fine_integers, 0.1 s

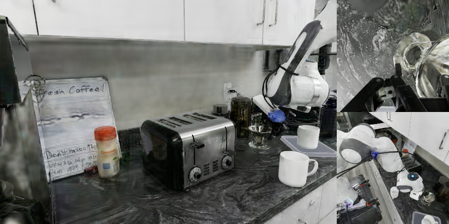R 562 -345 72, 39 -14 -91, 84 -35 42, 42. Camera 143 516 375, 78 -59 -21, -61 -79 -3
56228,-34522,7165,23030,15420,3581,4185

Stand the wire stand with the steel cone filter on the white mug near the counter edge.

56797,-35210,6190,22854,15546,3443,4269
